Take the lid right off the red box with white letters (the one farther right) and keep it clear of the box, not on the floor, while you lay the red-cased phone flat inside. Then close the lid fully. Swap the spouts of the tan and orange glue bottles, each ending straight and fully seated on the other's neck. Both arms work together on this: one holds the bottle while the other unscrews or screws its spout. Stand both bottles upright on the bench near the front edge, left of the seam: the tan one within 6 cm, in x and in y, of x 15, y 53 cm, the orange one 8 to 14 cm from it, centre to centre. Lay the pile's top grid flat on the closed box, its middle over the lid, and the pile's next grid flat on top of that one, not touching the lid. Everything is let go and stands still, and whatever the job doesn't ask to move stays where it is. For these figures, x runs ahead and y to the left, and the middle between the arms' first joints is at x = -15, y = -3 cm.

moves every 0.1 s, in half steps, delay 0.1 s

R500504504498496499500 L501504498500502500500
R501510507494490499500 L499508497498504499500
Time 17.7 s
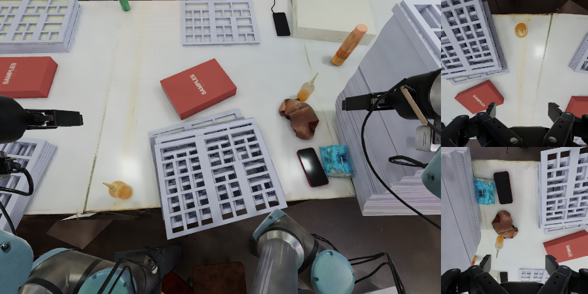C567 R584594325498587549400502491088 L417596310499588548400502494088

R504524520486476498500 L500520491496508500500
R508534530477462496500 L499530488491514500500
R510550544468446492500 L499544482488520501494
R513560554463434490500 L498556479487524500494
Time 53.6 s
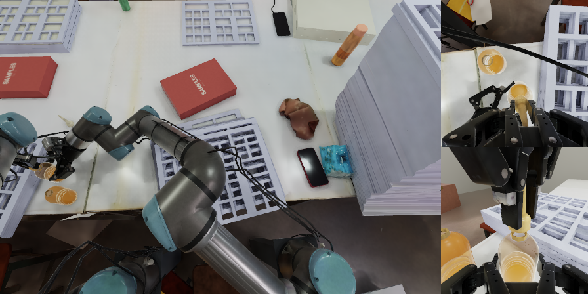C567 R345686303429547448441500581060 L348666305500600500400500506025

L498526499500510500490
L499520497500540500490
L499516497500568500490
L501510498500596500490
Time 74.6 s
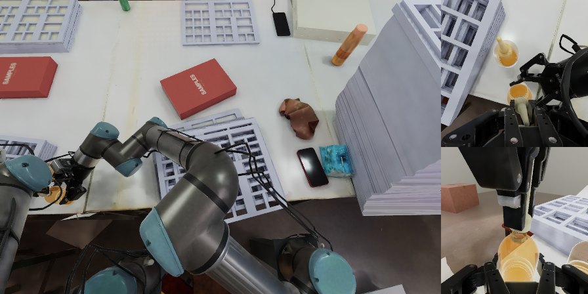C567 R360685281437547438430500572060 L362665283500600500591500543026

L499490502500366500490
L499490502500366500490
L499490502500366500490
L500490500500366500490
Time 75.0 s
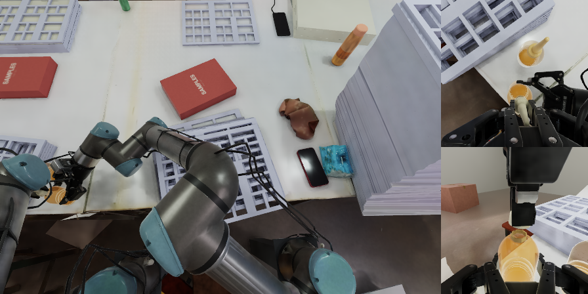C567 R360685281437547438430500572060 L362664283500600500554500584026

L500490500500366500490
L500490500500366500490
L499490502500366500490
L499490502500366500490
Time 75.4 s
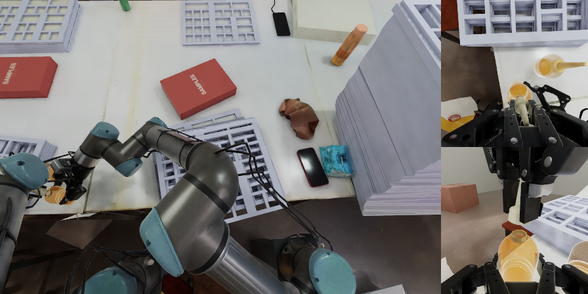C567 R360685281437547438430500572060 L362663283500600500500500600026

L499490502500366500490
L499490502500366500490
L500490500500366500490
L500490500500366500490
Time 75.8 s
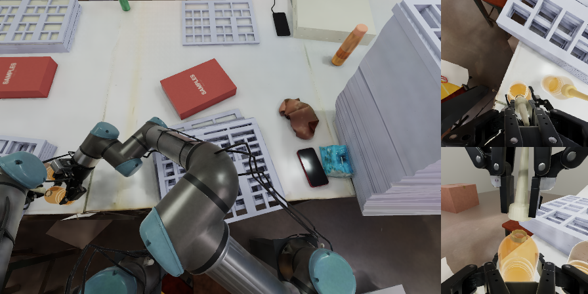C567 R360685281437547438430500572060 L362662283500600500447500585026

L500490500500366500490
L499490502500368500490
L499490502500368500490
L497492501500380500490
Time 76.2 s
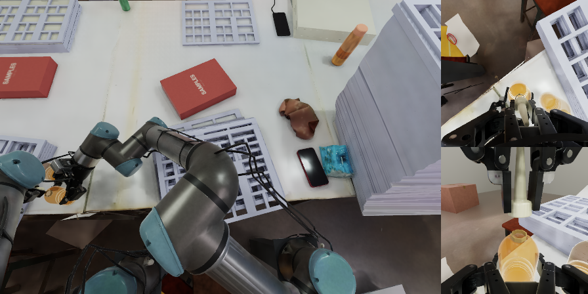C567 R360685281437547438430500572060 L362661283500600500410500543026

L497492501500392500490
L498494499500418500490
L500494500500438500490
L500496500500460500490
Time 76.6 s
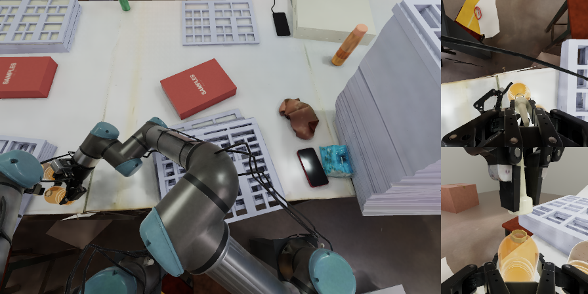C567 R360685281437547438430500572060 L362660283500600500400500503026

L500496500500476500490
L499498502500488500490
hold
hold
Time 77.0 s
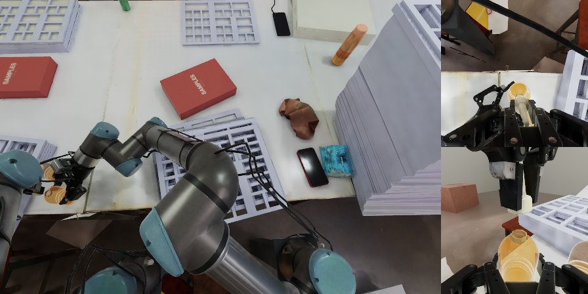C567 R360685281437547438430500572060 L362660283500600500400500493026

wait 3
L500504500
L500508500
L500518500
L502528501
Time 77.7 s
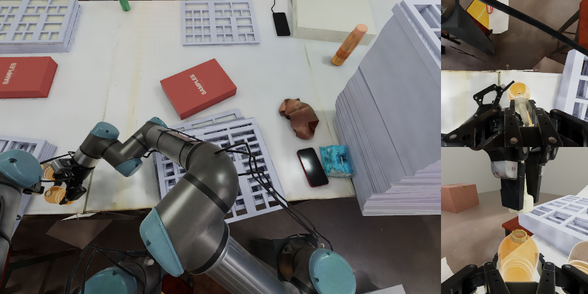C567 R360685281437547438430500572060 L362660283500600500400500492026

L502538501
L502544501
L502542501
L502540501
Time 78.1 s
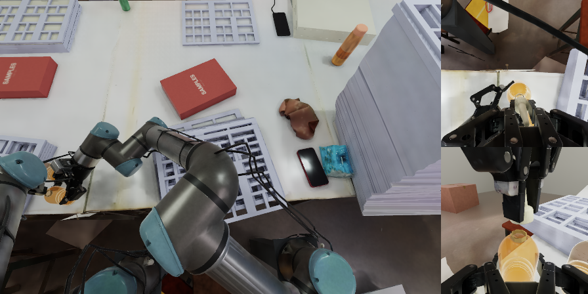C567 R360685281437547438430500572060 L362664284500600500400500492026

L502534501
L503530499
L503526499500514500490
L503522499500526500490
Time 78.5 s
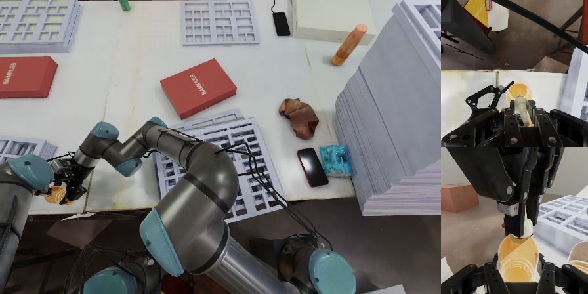C567 R360685281437547438430500572060 L362668284500600500400500493026

L505518498500558500490
L503512499499586502490
L502506501499610502490
L503506499499624502490
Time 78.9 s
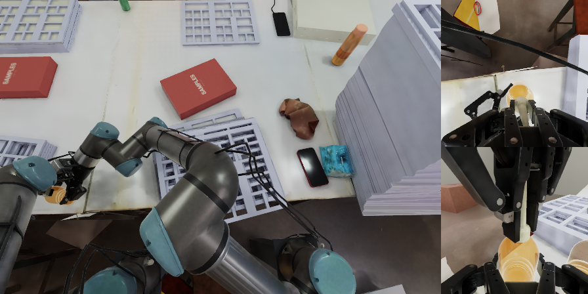C567 R360685281437547438430500572060 L362670283500600500402500518026

L503504499500632500490
L503504497500636500490
L503504497500638500490
L503504497500640500490
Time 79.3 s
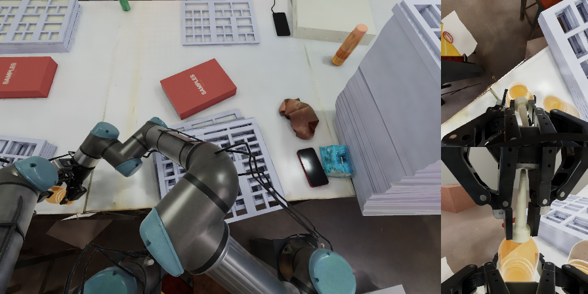C567 R360685281437547438430500572060 L363670283500600500426500567026

L502502496500640500490
L502500496500640500490
L502500496500640500490
L502500496500640500490
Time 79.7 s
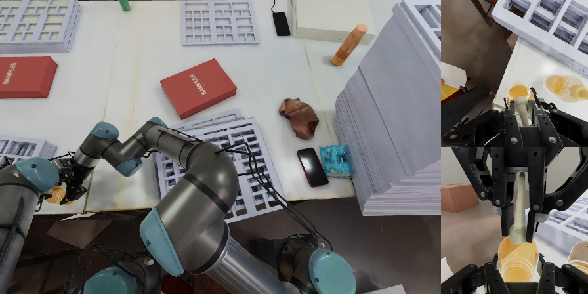C567 R360685281437547438430500572060 L363670283500600500475500597026

L502500496500640500490
L500500496500640500490
L499500497500638500490
L499500497500638500490
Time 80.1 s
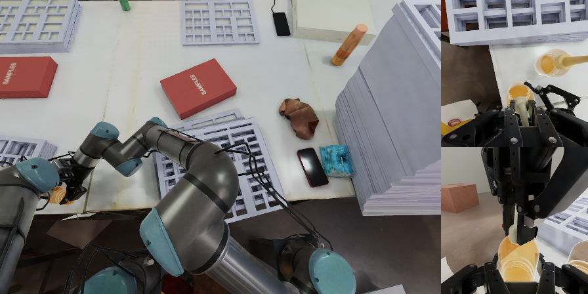C567 R360685281437547438430500572060 L363670283500600500533500594026

L499498497500638500490
L497498497502638501490
L497498497502640501490
L496498498502640501490
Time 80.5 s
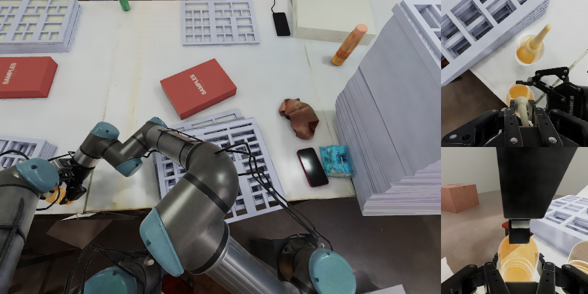C567 R360685281437547438430500572060 L363670283500600499575500566027

L496498498500640500490
L496498498500638500490
L498500499500618500490
L498500499500600500490
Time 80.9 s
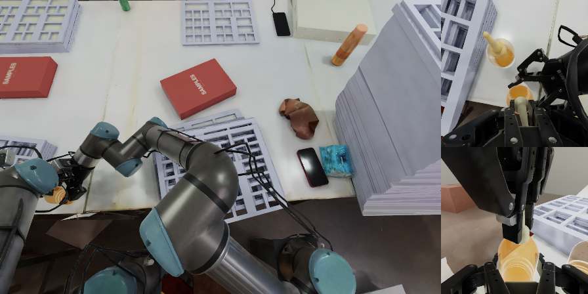C567 R360685281437547438430500572060 L362670283500600500600500507027

L498498499500568500490
L498498499500542500490
L498496499500522500490
L498494499500510500490
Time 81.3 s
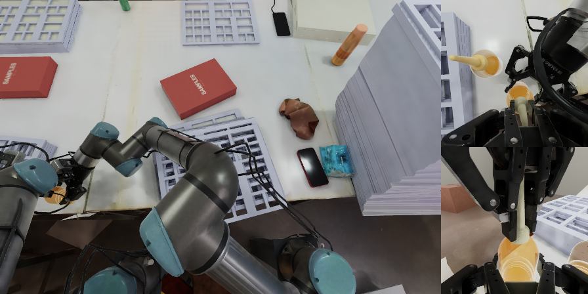C567 R360685281437547438430500572060 L362670283500600500598500480026

L498494499
L498496499
L498496499
hold
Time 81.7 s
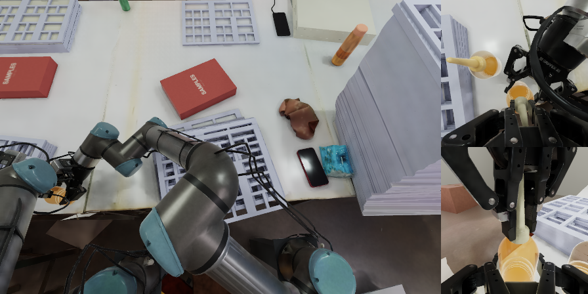C567 R360685281437546438430500571060 L362669282501600500598499478026

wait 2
R501502503
R503502503
R503502503
R503502503
R503502503
R503504503
R503504503
R503504503501500498524 L499500502500500500518
R503502503501500498524 L499500502500500500518
R503504503501500498524 L499500502500500500518
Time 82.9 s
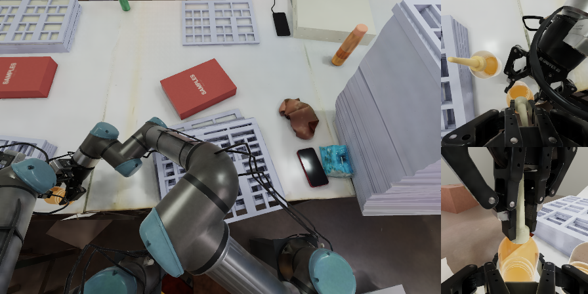C567 R360685281437546438430500571060 L362669282500600500598500478026

R503502503501500498524 L499500502500500500518
R506494507500500500520 L503494499500500500513
R509490513 L504486495
R523478526 L504458495
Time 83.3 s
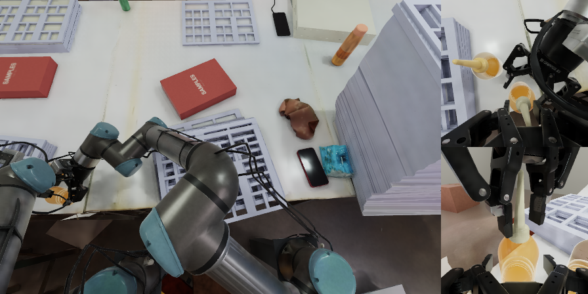C567 R361686281437547438430501571083 L362668283500600501598500478044

R535466538 L503432497
R554452555502502501500 L504402500
R567442570502504501500 L504382502
R584434589503518497500 L509384519498496499500
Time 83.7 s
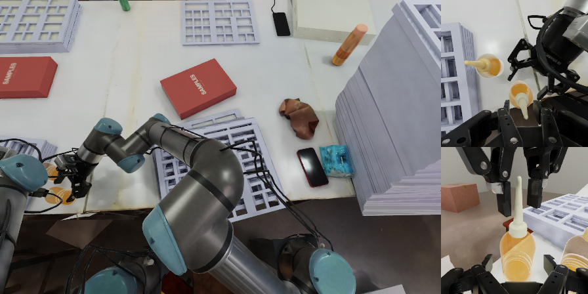C567 R366683286437548438430501572084 L362659283500600501598500478044

R598428604504528495500 L514392533498490499500
R614422625509548491500 L521412556498484499500
R628416642511564485500 L527430572498480499500
R640414655513578482494 L530444584500476500500
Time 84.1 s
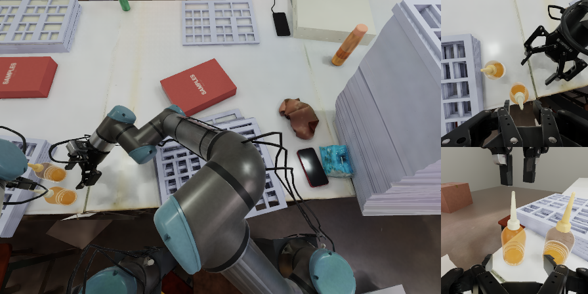C567 R378675299431551448441501580084 L363646288500600500599500483044

R648410662512586479494 L533452592498474499500
R652410668511592476492 L534456595498474499500
R655408670509594476490 L535458597498474499500
R657408671505596474495 L539464597498470499500
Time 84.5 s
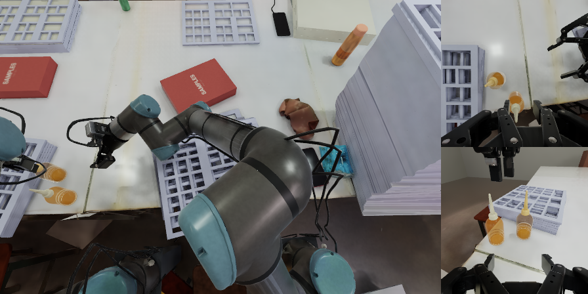C567 R393666316424559473468501595078 L366641297500600500600500492044

R659408672504596473500 L541470598498466499500
R660414670501596474500 L550484598496458500500
R659422667497596472500 L558494599494450499500
R657438662494598469500 L569512600490438498500
